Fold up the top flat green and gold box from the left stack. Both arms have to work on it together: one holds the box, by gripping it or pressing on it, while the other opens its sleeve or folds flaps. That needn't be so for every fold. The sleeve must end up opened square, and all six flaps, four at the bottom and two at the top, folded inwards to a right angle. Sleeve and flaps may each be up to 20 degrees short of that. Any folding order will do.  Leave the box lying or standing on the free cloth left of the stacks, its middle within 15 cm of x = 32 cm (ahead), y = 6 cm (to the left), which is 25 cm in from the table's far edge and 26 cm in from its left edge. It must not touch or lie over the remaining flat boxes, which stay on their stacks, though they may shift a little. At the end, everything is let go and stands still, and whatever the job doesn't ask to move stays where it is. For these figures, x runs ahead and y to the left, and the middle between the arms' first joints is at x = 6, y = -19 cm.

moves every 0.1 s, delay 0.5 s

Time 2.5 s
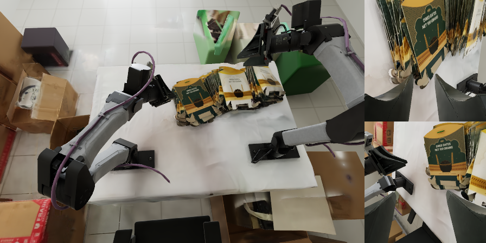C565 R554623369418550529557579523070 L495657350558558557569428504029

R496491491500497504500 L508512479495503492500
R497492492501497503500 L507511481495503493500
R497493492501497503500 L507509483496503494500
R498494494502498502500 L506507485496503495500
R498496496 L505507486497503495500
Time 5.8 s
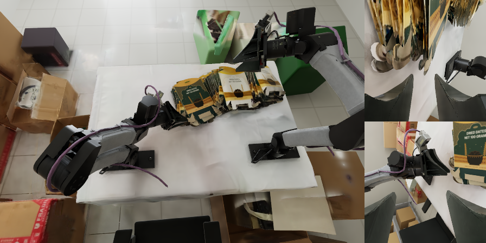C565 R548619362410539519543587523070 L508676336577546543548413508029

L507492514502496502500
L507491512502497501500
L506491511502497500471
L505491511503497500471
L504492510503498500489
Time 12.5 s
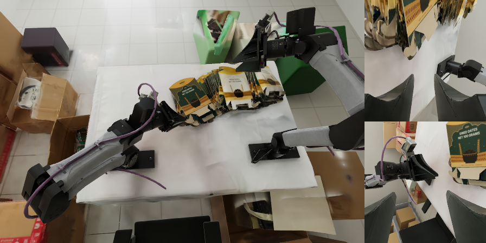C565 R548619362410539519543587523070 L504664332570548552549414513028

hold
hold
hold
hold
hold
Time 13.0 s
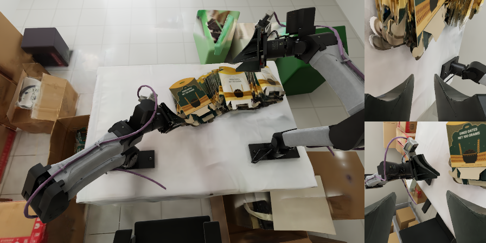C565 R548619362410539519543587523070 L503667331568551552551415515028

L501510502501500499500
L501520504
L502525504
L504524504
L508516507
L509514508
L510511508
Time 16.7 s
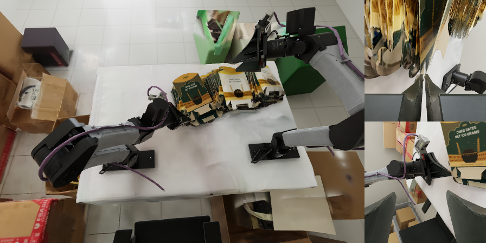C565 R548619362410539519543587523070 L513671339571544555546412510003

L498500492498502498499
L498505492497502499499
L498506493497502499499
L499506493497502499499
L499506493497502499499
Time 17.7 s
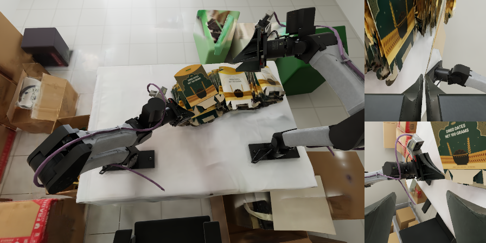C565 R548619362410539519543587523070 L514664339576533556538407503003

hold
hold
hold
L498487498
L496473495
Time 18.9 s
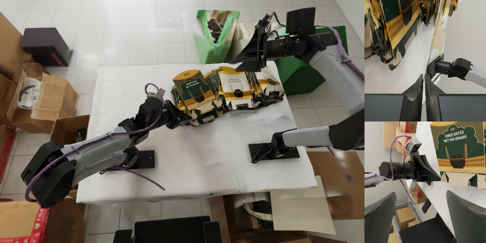C565 R548619362410539519543587523070 L512659336578537551539408507002

L493450497505525489499
L489447497507524486499
L485444497508523483499
L490458496508518487499
L497472495507514491499
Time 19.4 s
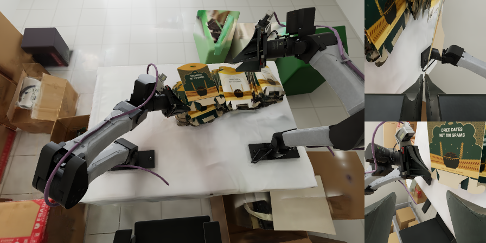C565 R548619362410539519543587523070 L510650339586540531541409505002

L500484494505509495499
L500489499504505497499
L500490502504503498499
L500491503504502498499
L500494502503501499499
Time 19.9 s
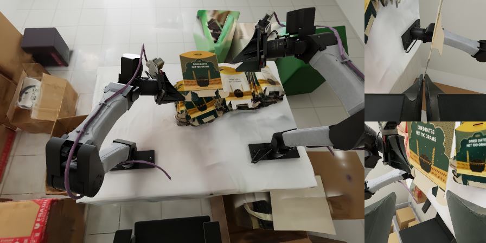C565 R548619362410539519543587523070 L505635340596526514527404496002

L500497501
L500498502
L500499502
hold
hold
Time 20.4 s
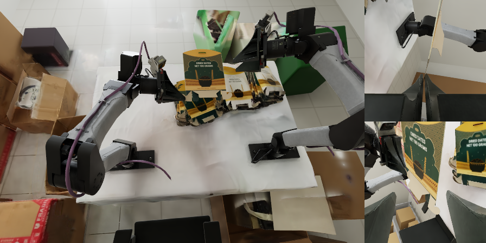C565 R548619362410539519543587523070 L506633339597524510524403492002

hold
hold
R497504500499497506500 L500500500
R494509501498495512500 L499500500501500499499
R492514498494493517500 L499499499502500498499
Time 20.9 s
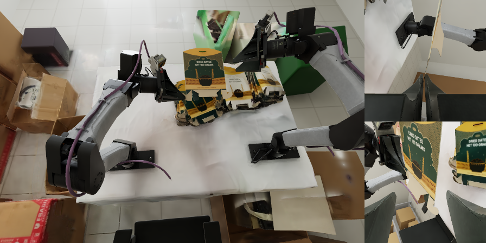C565 R548619362410539519543587523070 L506632339597523510524403491002

R492514495490492519500
R493512493487491519500 L499502496
R495512493485491519500 L499503495
R489510491483489515500 L499503496
R483509489480487511500 L500504496
R477507490481486508500 L500503497
R474506488482486507500 L500502498
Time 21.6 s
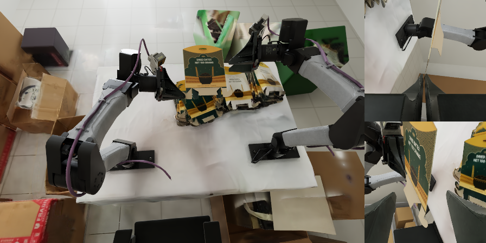C565 R543624365403518514522591534070 L506631340597522511523403487002

R483506490483490504500
R485505493483492499494
R486502495487493497494
R484498496494493498500
R485493500499495500500
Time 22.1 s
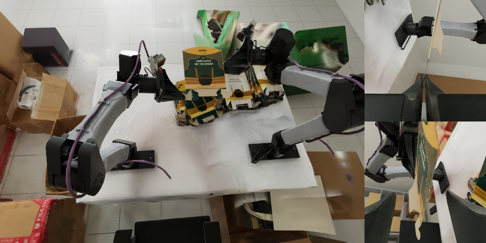C565 R535626364400499499498594535070 L505632339597521511522403489002

R487492501501496500500
R488493501500496499500
R489493502501496500500
R489493502503496501500
R491494501503497500500
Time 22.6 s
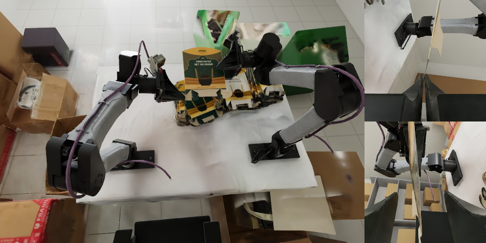C565 R529629361401500490497598520064 L505632339597521511522403489002

R493494501503498501483
R496493502504499501483
R496493502504499501473
R497493502503499501482
R497493502503499501490
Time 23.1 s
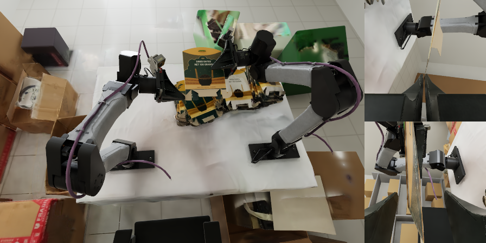C565 R526629361401501485499599517064 L505632339597521511522403489002

R498495502
R498498501
hold
R500501500499500500469
R500500500499500500469
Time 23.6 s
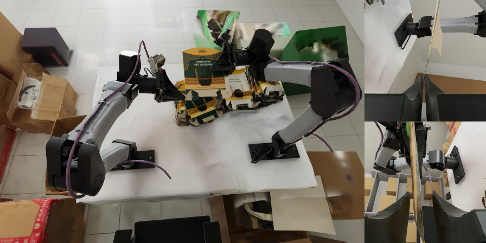C565 R525628361401501485498598520030 L505632339597521511522403489002

R500500500499500500488
hold
hold
hold
hold
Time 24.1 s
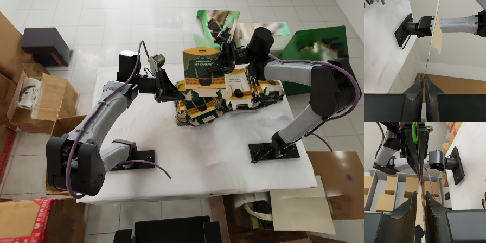C565 R525628362401501484497598521004 L505632339597521511522403489002

hold
hold
hold
L500500500501500500523
L500500500501500500523
L500500500501500500516
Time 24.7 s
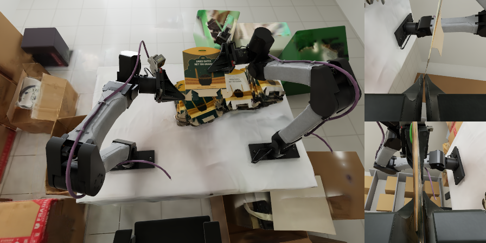C565 R525628362401501484497598521004 L505632339597521511522403489002

hold
hold
hold
R500501500 L492501500500500500505
R500502500 L484501499500500500505
R497505506497505499497 L475499506503492499533
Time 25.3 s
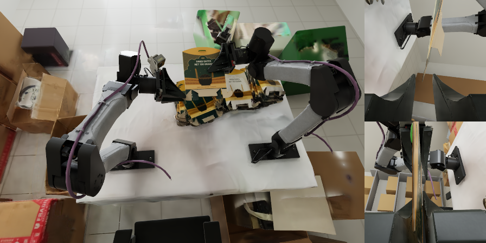C565 R525628362401501484497598520004 L505632339597521511522403489024

R494508512493509499497 L471494515508486497530
R491512516489512498497 L470495518508481497517
R489515518485515497497 L472500517502480497500
R488515519484516497497 L475502519498478498500
R488514520485517497497 L477502521496477498500
R489514521485517497497 L478503524496475499500
R490515521484517497497 L479505527495473499500
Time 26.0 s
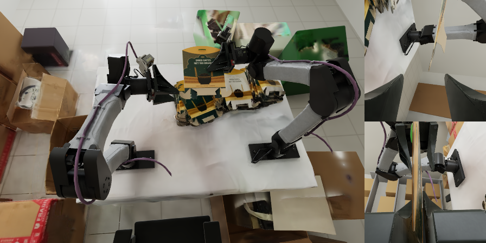C565 R523628364401500489498598518004 L495632343595519526523404485058

R490516522484517497497 L481505528495472499500
R490516521484517497497 L481505529495471500500
R493514516487513497497 L485505523495477499500
R495514514488512497497 L487504522496478500500
R495514514489511497497 L489504520497480501500
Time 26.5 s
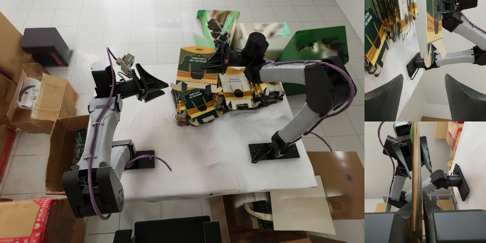C565 R519632371400503506503600502004 L486632349584516552526404487058

R495514513489511497497 L490503519498480501500
R496512509491508498497 L491503516498484501500
R497509509493508499497 L491503514497485500500
R497509508493507498497 L492503513498486501500
R497510509492508498497 L493502512498486501500
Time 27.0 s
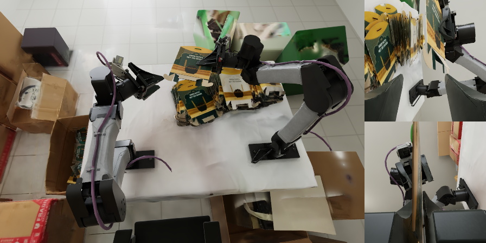C565 R516635377402507521505599488004 L481632356567517572530405495058

R496510509492508498497 L493503513498485502500
R496509509493507498497 L492504512498485501500
R498507507494505499497 L492504510498488501500
R499504505496504499497 L492504508498491500500
R499502503498502499497 L494504506497494499500
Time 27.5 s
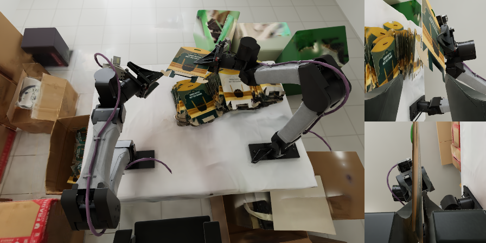C565 R514638380405511528505598479004 L480632359556518581533406498058

R499501502 L496504504497496499500
L497504503497497499500
L498503502498497499500
L499501501
hold
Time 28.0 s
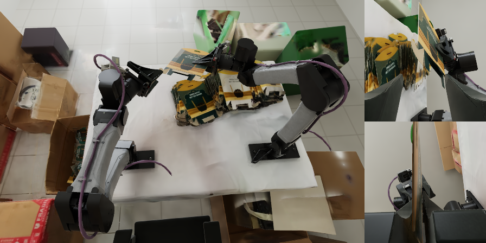C565 R513640382406514533505596474004 L478632361548518586535406500058

R500498501
R500498501
R500498500
R500498500
R500498501
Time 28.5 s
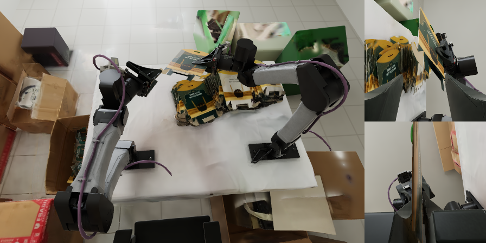C565 R513641382407515533506596473004 L477633362545519587534406503058

R500498500 L502503501498500495500
L504505502495498490500
L506506502493497486500
L506505503492496484500
L504505505492495483500
L504507505491495483500
L504506509489494481500
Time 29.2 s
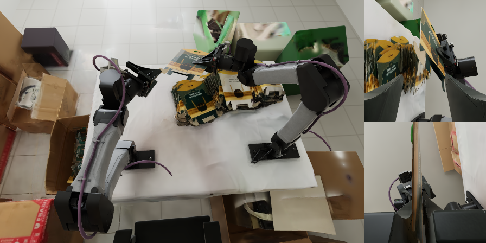C565 R513640382407515533506596473004 L478633362545519587531405505058

L505504512489494479500
L503502511491495484500
L502504510494497490500
L502501510498498495500
L503502509499499497500
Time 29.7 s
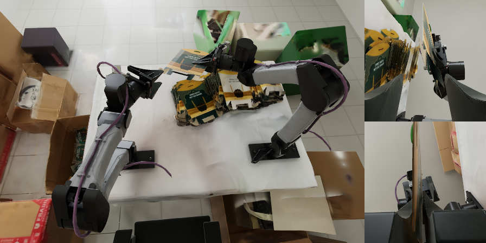C565 R513640382407515533506596473004 L480636363546518587511402515058

L503503509
L503502509
L503501509
L502499507
L501497505
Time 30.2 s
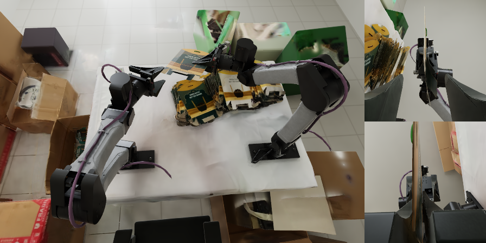C565 R513640382407515533506596473004 L482638367545519587497403522058

L501495504
L500494503
L500494503
L500494503
L500495503
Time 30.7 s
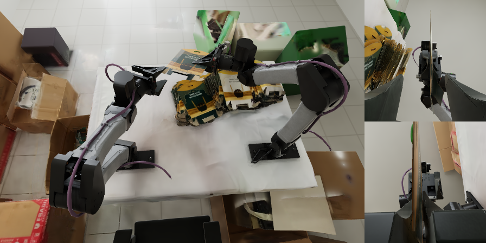C565 R513640382407515533506596473004 L483641369545521587497403525058

L500495502
L500495501
L500495501
L500495501
L500496501
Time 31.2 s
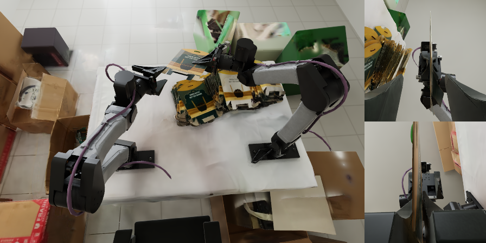C565 R513640382407515533506596473004 L483641370545521587496403525058

hold
hold
L500500500500500500460
L500500500500500500460
L500500500500500500460
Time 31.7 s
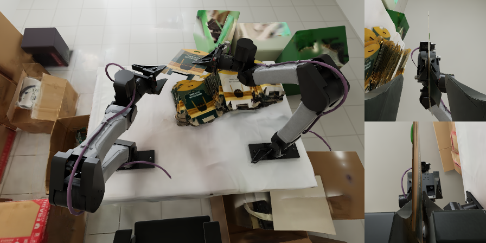C565 R513640382407515533506596473004 L483640370545520587496403524058

L500500500500500500481
L500501500500500500494
L500503499
L500503499
L500503499
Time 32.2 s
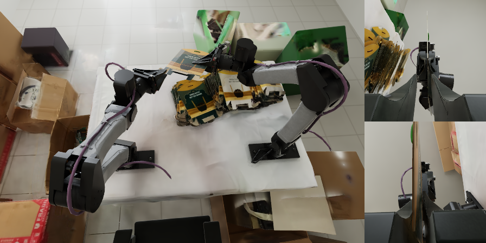C565 R513640382407515533506596473004 L483639370545519587496403523007

L500503499
L500503499
L500503499
L500503499
L500503499
L500503499
L500503499
L500503499
L500503499
L500503499
L500503499
L500503499
L500503499
R500497501500500501514 L500503499
R500494502500500501513 L500502499
R499491502500500501524 L500500500503501508500
R499488503501500500514 L500494501506503513500
R499485504501500500522 L501489502510504518500
R499480506502500501515 L501482504514505520500
